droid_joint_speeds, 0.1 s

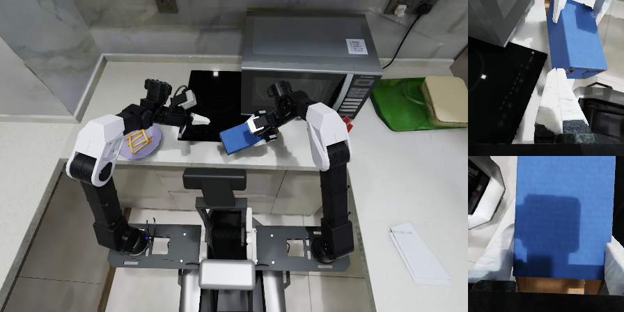R joints 21 127 -100 44 38 -94, 370 -66 145, 2 67 -74, 84 40 38, 81. L joints -17 111 -74 8 -49 34, 362 96 220, 24 -83 -50, -96 -28 0, 0. Camera -147 -36 888, 49 3 -87, 4 -100 -2

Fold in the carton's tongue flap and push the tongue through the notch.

[0.22, -0.06, -0.16, 0.15, -0.55, -0.29, 0.33, 0.00, 0.00, 0.01, 0.00, 0.00, -0.01, 1.00]
